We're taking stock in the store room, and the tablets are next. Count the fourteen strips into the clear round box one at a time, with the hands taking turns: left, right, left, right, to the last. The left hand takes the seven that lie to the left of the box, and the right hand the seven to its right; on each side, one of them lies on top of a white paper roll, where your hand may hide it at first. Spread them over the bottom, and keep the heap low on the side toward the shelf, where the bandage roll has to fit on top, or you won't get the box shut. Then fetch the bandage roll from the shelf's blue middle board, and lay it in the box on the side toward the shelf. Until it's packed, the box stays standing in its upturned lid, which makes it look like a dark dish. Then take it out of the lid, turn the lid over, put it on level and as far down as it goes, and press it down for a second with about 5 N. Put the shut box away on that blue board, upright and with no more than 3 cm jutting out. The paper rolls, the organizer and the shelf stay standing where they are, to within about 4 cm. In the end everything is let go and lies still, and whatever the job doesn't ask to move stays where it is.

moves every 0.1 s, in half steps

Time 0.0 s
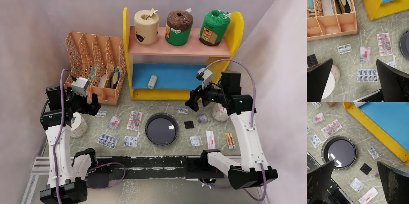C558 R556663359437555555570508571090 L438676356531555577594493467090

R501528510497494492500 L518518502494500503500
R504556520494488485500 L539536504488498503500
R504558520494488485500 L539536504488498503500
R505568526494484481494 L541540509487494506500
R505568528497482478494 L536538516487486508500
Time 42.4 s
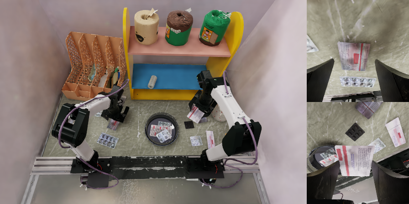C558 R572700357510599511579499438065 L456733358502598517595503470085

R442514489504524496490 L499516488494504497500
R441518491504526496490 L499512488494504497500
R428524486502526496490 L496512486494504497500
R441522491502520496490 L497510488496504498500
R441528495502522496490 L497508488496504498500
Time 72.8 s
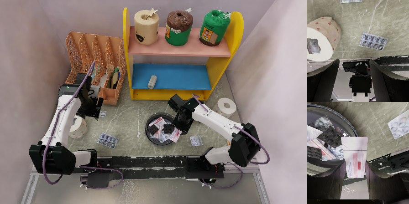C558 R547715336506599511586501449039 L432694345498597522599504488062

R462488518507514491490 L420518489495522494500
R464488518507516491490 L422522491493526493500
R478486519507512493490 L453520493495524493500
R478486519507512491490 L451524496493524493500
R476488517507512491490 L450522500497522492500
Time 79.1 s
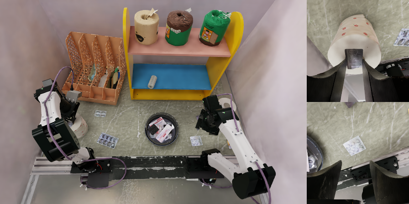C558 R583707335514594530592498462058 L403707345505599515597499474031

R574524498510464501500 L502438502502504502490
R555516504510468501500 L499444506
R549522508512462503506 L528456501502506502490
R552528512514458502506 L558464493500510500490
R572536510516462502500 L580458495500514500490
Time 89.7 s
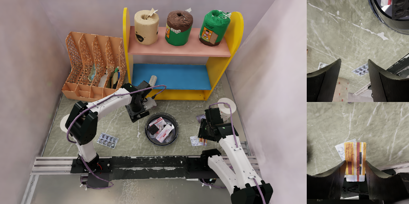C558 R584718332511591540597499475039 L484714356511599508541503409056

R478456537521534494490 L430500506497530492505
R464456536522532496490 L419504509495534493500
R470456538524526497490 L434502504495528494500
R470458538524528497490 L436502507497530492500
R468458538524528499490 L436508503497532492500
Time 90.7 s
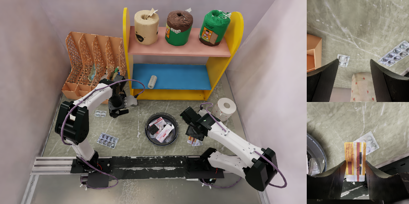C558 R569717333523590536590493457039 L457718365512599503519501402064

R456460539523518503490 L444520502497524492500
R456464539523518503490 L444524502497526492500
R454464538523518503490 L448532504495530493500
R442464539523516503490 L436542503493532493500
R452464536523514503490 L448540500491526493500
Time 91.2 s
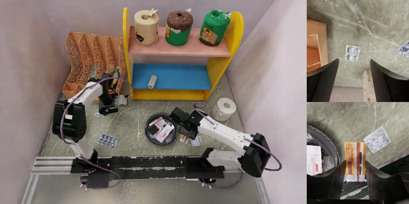C558 R560717334527590535587493451039 L443721370513599503509502400064

R450464536523514503490 L451550498491526493500
R446464534521514504490 L455556497491526491500
R438466535521514504490 L453560497493526491500
R434468536519514504490 L467558492493520491500
R435468534519514504490 L488548485493516491500
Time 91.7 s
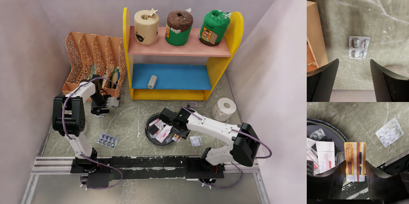C558 R552716335529589534584493446039 L432728373513599501501501400064

R439466533519512504490 L510536483495512491500
R453468530519510504490 L516530480493510491500
R461468529519508504490 L516526478493508491500
R467468528519508504490 L515526476491506491500
R467468528517506504490 L515524472491506491500
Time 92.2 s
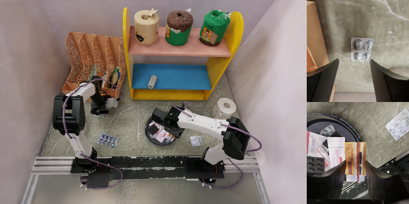C558 R543716336531589534580494441039 L431731374513599502498502400064

R469468528517504504490 L515524472489506491500
R471468526516502502490 L515524470489506491500
R469468526516502502490 L515522472489504491500
R469468526514502502490 L515522472491504491500
R475470525515502504490 L515520470491504491500
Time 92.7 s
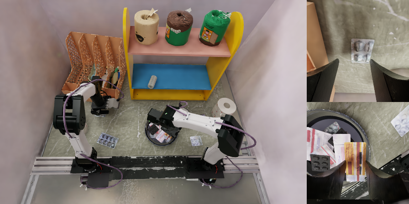C558 R540716337533588533579494439039 L431732375513599502497502400064

R483468524515500504490 L517520470491504491500
R486470522515498504490 L515518470489504491500
R486470522514498502490 L515516472491504491500
R486468522514498502490 L515516472489504491500
R486468522514498502490 L515516472489504491500
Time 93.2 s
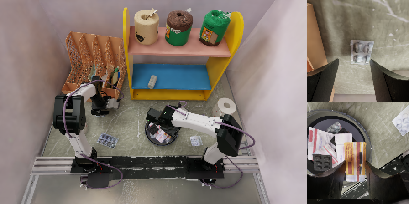C558 R539716337533588534578495438039 L431733374513599502497502400064

R490472521514498502490 L513514474491504491500
R498484514510498501490 L512510479493504493500
R501492508 L506506485496502496500
R500494504 L503500494
R500494502 L502498498
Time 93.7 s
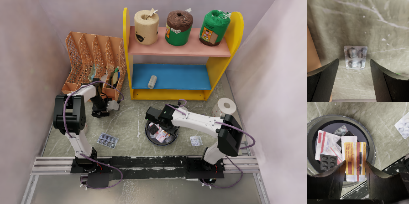C558 R538713340532586539579498438039 L433735372517599499496499400064

R498496500 L500498498
R498496500
R498496498
R498496498
hold
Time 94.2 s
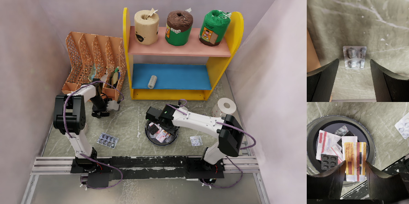C558 R538713340532586540579499438039 L433735371517599498496499400064

hold
hold
hold
R498524500 L500498500500500500484
R500548500 L498496500500500500484
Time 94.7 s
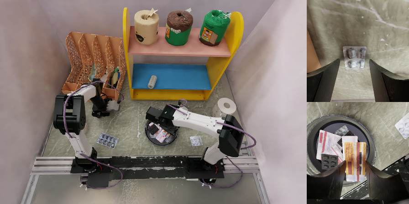C558 R537712340531586540579500438039 L433735371517599498496499400061

R500566500 L498498500500500500470
R504582498 L498498502500500500481
R500572500 L498498502502500500487
R496564502 L498498502502500500492
R498550500498500498516 L498478504502500500492
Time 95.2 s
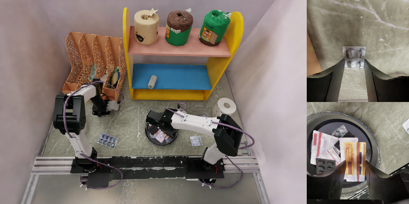C558 R537721340530586540579501438040 L433735371517599497496498400039

R500538500498500498516 L498458502502500500492
R506530497496500496514 L524444497
R507526495495500494500 L548430497
R509526495495500494500 L550438496506498499490
R511500495495500494500 L561442491506496499490
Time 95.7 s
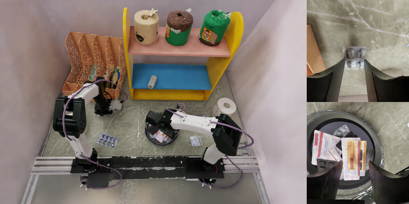C558 R536723341529586541579502438054 L439728369517599496493497400039

R509474495495500494500 L561448487504490500490
R507462495 L555454490504490500490
R513444494494512503505 L563450491504490500490
R521436494491526507505 L567448490506488499490
R525442491491526509500 L558454493506488499490
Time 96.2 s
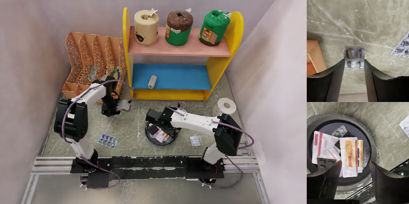C558 R537719340532587539578499437058 L450723365516599495493496400039

R547448487489534513505 L565456488506490499490
R568460476487538514505 L567456488506488499490
R566470476487534512500 L558460493506488499490
R579486469485536510505 L564462493508488499490
R584500464483534510505 L562466493508486499490
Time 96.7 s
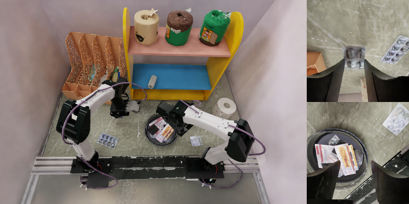C558 R548711340531591529563503422066 L464719361516599495495495400039

R584506464483534510500 L562468493508488499490
R582506464485536514505 L572470492508488499490
R575510465486536516505 L576474491508486501490
R559516469485528514500 L564480495508486501490
R555526470485528514505 L568486494506488501490
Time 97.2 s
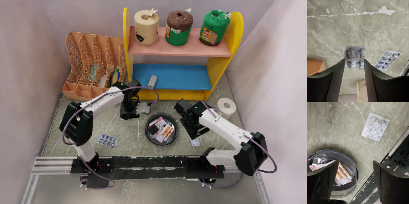C558 R564712336530594516542502409073 L478715356517598497496498400039

R551536472488528517505 L572494494504486502490
R543536475490524515500 L562498499504488502490
R540544481494526519505 L570498496504488502490
R535552486496526521505 L572498496506488501490
R533554488494524521500 L568496500506488501490
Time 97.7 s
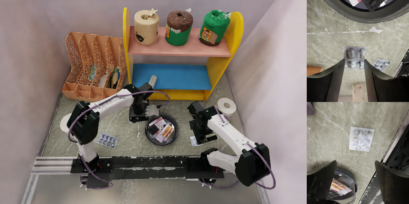C558 R576721331527596505522499402081 L490714352516599496498497400039

R531560490496522519500 L576498497506490501490
R524562497500518520500 L580498495506488499490
R516556500502512518500 L568498500506488499490
R505542506504506514500 L570500496506490499490
R491526513507498511500 L564500497506490499490
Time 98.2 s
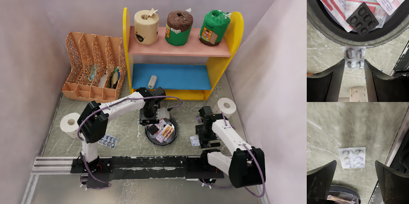C558 R582731329521598499509497400081 L503715349515599497499497400039

R487522514505496509500 L564498499506490499490
R489518507503498508500 L552498500506490499490
R490514503501498506500 L543498503504490502490
R490512501501498506500 L537500506504492502490
R492512499 L535500508506492501490
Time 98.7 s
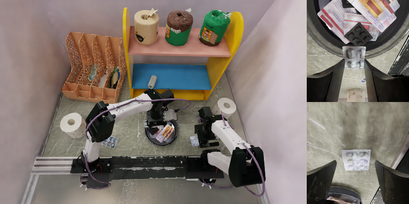C558 R582733331520598502510500400081 L511715347515599497501497400039

R492510497 L533502504506494499490
R492510497497500506500 L529500505506494499490
R492510497497500506500 L529498507506494499490
R493510495497500506500 L529498511506494499490
R491510495 L529500509506494499490
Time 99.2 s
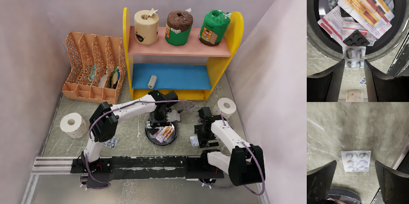C558 R581734331520598501510499401081 L515715345515599497502497400039

R491508495 L523500507506496499490
R492506497 L517500510506496499490
R494506497 L516500512506496499490
R494506497 L514500515506496499490
R493504495 L514500515506496499490
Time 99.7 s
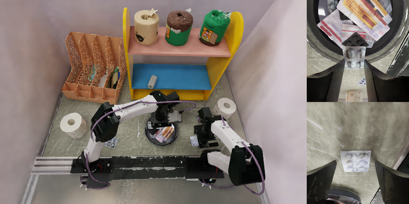C558 R581735330519598501511499401081 L516715345515599498503497400039

R496502496 L512500513506496499490
R498502496 L511500511506496499490
R498502496 L507500507
L507498505
L504500504
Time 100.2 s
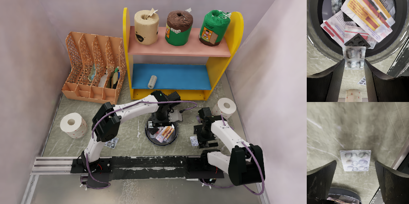C558 R580735330517598501510499401081 L517715346514599500504499400039

L504500504
L504500504
hold
hold
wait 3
L500524500
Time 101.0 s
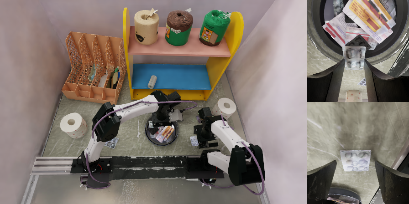C558 R580735330517598501510499401081 L518715347515599501505500400039

L502548500
L500568498
L493580495
L493570495
L496554496
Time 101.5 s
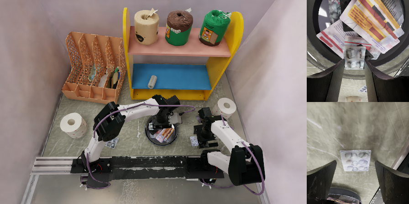C558 R580735330517598501510499401081 L518725347515599501505500400039

R500502498500500500483 L498534496500502498517
R500502498500500500483 L493524495498502500517
R500502500500500500469 L491516493498502500514
R502502500500500498481 L489512491
R504496500500500498486 L487482489
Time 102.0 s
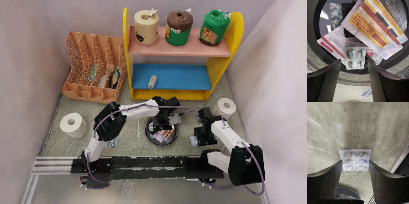C558 R580735330516599501511499401055 L520727348517599502505501400054

R506492501502502496492 L487450489
R506492501502502496492 L487448489
R504470502502502496492 L462424486498508500507
R506448501 L431412478498516500507
R489432505502496496490 L402420469498518500510
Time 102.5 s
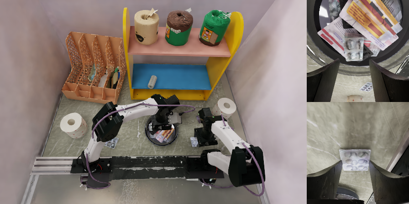C558 R580734329516599499511497401055 L518722347515599501502501400061

R470420518504490498490 L387432465498520500505
R454420521506486497490 L383460467496516500500
R467442514502494498490 L417482477494512501500
R465446508502496498490 L421492477494512501505
R462444506502496498490 L421494475496514498505
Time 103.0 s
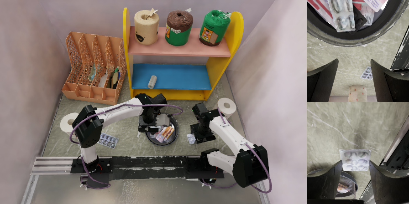C558 R573724330516599502522498402055 L499714341514599499494500400068

R449432510504492498490 L404492469496514498500
R461442513504496500490 L427484480499512494500
R460446505504498498490 L433486481499514492506
R457450493502496498490 L427498478497516494506
R444442488504490498490 L408508470496518498505
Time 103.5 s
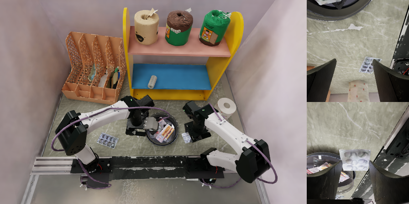C558 R565718330517599503530498405055 L487714338514599499488500401075

R457450495504494500490 L429502476496514496500
R461458496504496500490 L435506477497516494506
R461466496504492500490 L431516474496518496506
R449464496504486500490 L412530466494518499500
R458468501504488502490 L435518475496516496500
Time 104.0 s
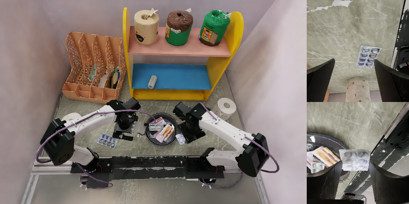C558 R555713327517599505542497410055 L470717334513599497481499402081

R453470511506490501490 L441522477497516494505
R446476518506488501490 L441532477497518494505
R428476524506482501490 L424548468496518496500
R442478523506486503490 L443534476496514496500
R435480532509488505490 L453536479499516494500
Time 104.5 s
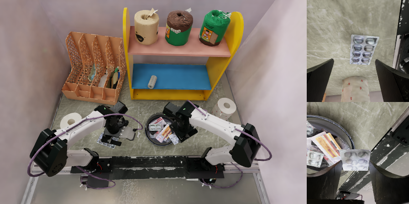C558 R546712327518598504551495414055 L458723331513599495476498403086

R428482536509486507490 L456546481499518494500
R418482542509484507490 L447556476497516494500
R411486547509482507490 L462548482497512494500
R415486546509482507490 L487534491499512494500
R418484544509482507490 L504524496499510492500
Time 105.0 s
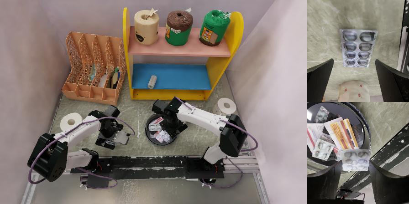C558 R533714333517598506559494419055 L450731330513599495471499404086

R436484536509486507490 L505520491497506494500
R447482532509488507490 L503518488495504494500
R455482529509490507490 L500518484494504497500
R455480529509492505490 L498516482492502497500
R457482527509492505490 L498516480492502497500
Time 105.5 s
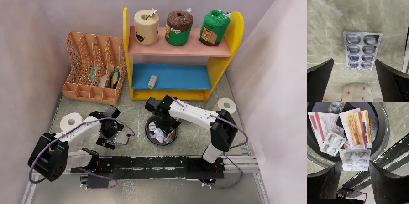C558 R526715337516598507563495423055 L451732331514599497469502405086

R461482525509492505490 L498514480492502497500
R464480522509492505490 L497514478492502497500
R466480522509494505490 L498514480492502497500
R465480524509494505490 L496514480492502497500
R468480522509494505490 L496514478492502497500
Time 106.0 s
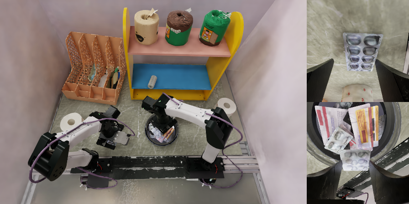C558 R522715338516598507565495424055 L451733331515599497469502405086

R474480519509496505490 L497512478492502499500
R480480516509496505490 L497512478490502499500
R482478514509496505490 L498510480492502499500
R482478514509496505490 L496510480492500499500
R482478514509498505490 L498508482492500497500
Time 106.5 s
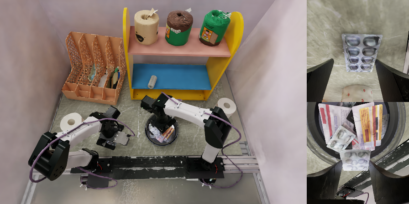C558 R521715339515599508566496425055 L451733331514599497469501405086

R485480514508498503490 L498508482492500499500
R493490511 L498508482492502499500
R501496506 L500508484494500497500
R506500503 L500508484494500497500
R506502501 L500508484494500499500
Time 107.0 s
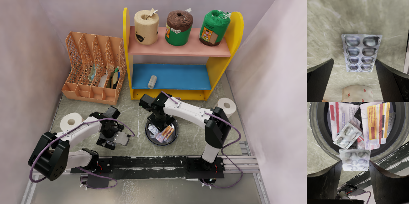C558 R519713341513598512567500426055 L451733331515599497468501405086

R504500500 L500506484494500499500
R504500498 L498508484494500499500
L498508484494500499500
L498508484494500499500
L498508484494500499500
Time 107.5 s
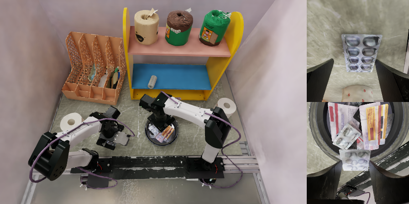C558 R519713341514598512567499426055 L451733331515599497468501405086

L498508484494500499500
L498508484494500499500
L498496484494500499500
L498486484494500499500
L498476484494500499500
L498466486494500499500
L505470489498496498500
L511478495502494498500
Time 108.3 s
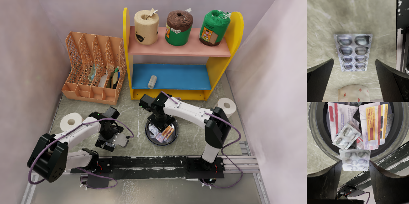C558 R519713341514598512567499426055 L451732327515599492468497405086

L512490503504494498500
L511498505504494500500
L507504507504494500500
L505506506504496500500
L505510506
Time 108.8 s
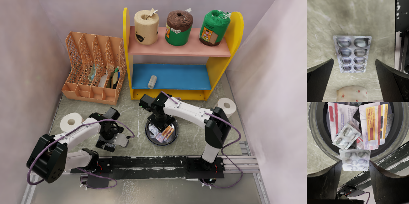C558 R519713341514598512567499426055 L451733326515598492469497405086

L505512506
L505510507
L505504507
L505500509
L505498507
L505498507
L505498507
L505498509
L505498509
L505498509
L505498507
L505498507
L505498507
L505498507
L505498507
R500522500 L505498509
R500544498 L505498507
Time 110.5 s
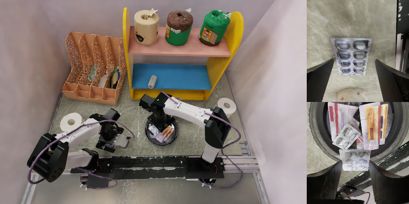C558 R519713341514598512567499426055 L451735326515598492470497405086

R500560498 L505498507
R502570498 L505498509
R496560500 L505498509
R494552503 L505498509
R494536503500500502516 L505498507504498500486
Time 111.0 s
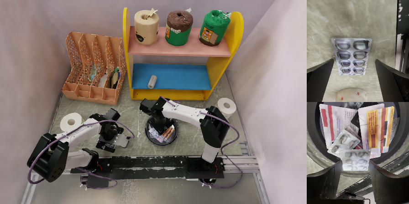C558 R520722340514598512567499426056 L451735326516598492470497405084

R498526500500500502516 L505498507504498500486
R500518498498500500514 L503498506502500500472
R504516498 L498498502500500502481
R506486495 L496498500500500502487
R506458495498502498500 L496496500500500502492
